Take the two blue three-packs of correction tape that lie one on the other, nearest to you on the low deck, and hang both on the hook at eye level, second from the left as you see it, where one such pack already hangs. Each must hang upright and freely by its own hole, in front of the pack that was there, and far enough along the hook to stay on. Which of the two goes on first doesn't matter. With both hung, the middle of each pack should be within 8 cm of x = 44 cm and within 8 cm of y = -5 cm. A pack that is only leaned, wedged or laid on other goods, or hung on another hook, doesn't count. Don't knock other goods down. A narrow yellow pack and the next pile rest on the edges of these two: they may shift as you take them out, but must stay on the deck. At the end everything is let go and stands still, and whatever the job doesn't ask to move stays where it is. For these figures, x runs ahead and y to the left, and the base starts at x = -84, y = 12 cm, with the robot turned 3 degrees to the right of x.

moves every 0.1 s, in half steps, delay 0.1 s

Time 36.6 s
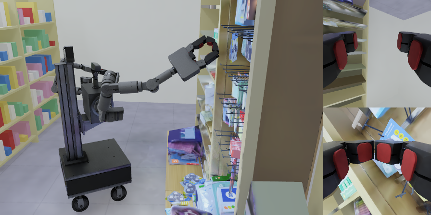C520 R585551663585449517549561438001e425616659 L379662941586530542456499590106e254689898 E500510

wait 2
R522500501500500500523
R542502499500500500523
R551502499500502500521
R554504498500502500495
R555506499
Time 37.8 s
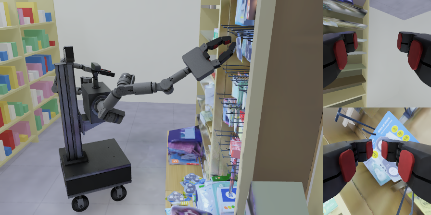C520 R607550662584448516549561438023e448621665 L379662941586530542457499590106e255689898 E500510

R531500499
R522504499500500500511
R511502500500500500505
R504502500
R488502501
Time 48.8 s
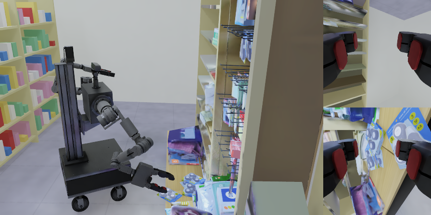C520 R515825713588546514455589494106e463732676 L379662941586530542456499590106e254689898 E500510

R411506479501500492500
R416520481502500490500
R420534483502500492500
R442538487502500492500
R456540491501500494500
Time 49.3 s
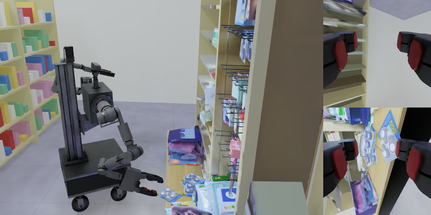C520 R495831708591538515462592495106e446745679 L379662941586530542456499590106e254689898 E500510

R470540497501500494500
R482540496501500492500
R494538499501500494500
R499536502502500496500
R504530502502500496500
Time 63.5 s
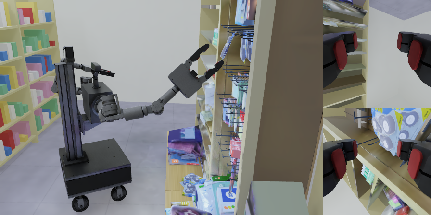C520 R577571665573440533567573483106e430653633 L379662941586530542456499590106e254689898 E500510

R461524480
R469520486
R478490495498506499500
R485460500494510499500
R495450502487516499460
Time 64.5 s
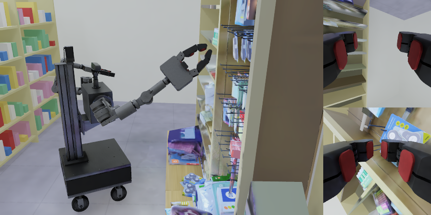C520 R571560663579444524560567457013e424657631 L379662941586530541457499590106e255689899 E500510

R521472503488516501500
R526476501488516503500
R528472502488516501500e529474518
R536472503488516501499
R539480500493510501499
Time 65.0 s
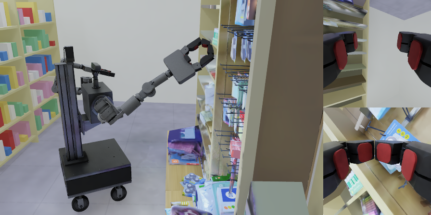C520 R579553663584448517551563442001e433655634 L379662941586530541457499590106e255689898 E500510

R536488503495504502499
R518494504
R505500502e511506500
Re512514499
hold
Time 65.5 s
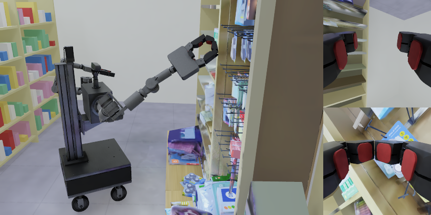C520 R584549664584449517549561438001e437649637 L379662941586530542457499590106e254689898 E500510

hold
hold
hold
hold
hold
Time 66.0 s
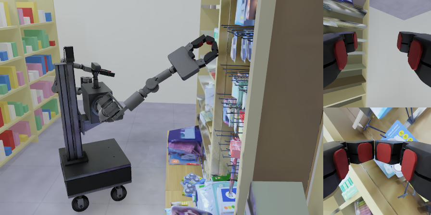C520 R584550664584449516549561438001e438650638 L379662941586530542457499590106e254689898 E500510

R515500500501502498523e517504506
R530498501501502498523e525496512
R539498500498502499521
R546500501500500500495
R550502501
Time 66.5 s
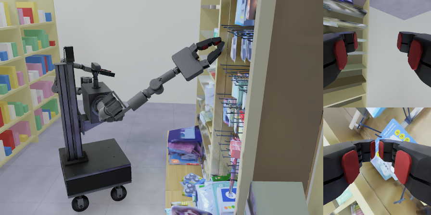C520 R592550662584449515548561437029e442647641 L379662941586530541457499590106e255689899 E500510

R547500504
R546502501500500500505
R540500503500498500515
R532502501e511462529
R523500504
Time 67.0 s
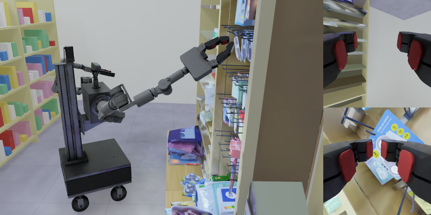C520 R604551662584449515549562438014e448641647 L379662941586530541457499590106e255689898 E500510

R511500500500500500508
R504500502500500500508
R488500501
R475502502
R458506501500500500505
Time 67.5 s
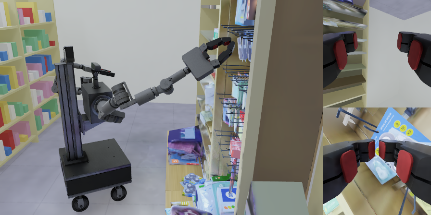C520 R603551665584449517549561438010e448641647 L379662941586530542456499590106e254689898 E500510

R448508498500500500514
R442512498508496502526
R436510495516492503519
R445516495524486505540
R452516500529484504540
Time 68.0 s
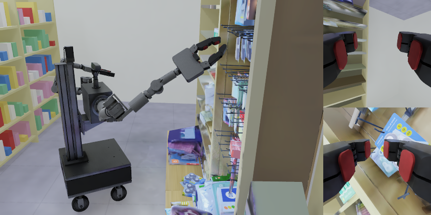C520 R588554665584449516551568448076e443654638 L379662941586530542456499590106e254689898 E500510

R461514498526486505531e500552485
R470512499521488503522
R485506500511494501507
R496502498
hold
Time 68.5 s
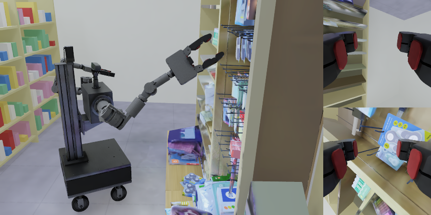C520 R581556664584448515553576463106e442664635 L379662941586530542457499590106e255689898 E500510

hold
hold
hold
hold
hold
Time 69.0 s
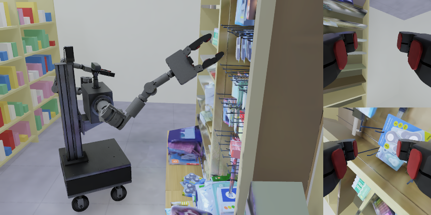C520 R581556664584448515553576463106e442664635 L379662941586530542457499590106e255689898 E500510

hold
hold
hold
hold
hold
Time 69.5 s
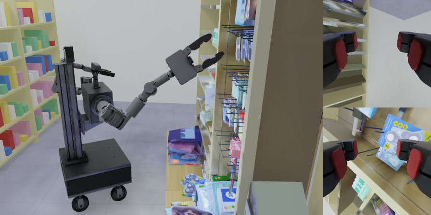C520 R581556664584448515553576463106e442664635 L379662941586530542457499590106e255689898 E500510

hold
hold
hold
hold
hold
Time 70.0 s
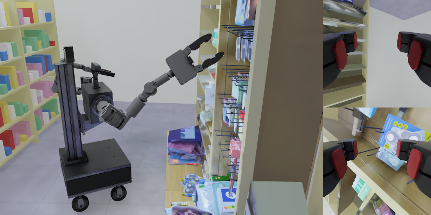C520 R581556664584448515553576463106e442664635 L379662941586530542457499590106e255689898 E500510

done
